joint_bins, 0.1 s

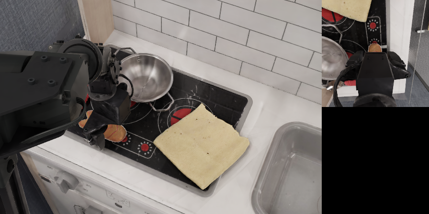R joints 21 16 31 1 43 113, 268 105 18, -1 0 -100, -100 5 1, 56. Camera -4 -128 598, 49 26 -83, 46 -89 0

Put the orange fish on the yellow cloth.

128 128 128 128 128 129 238
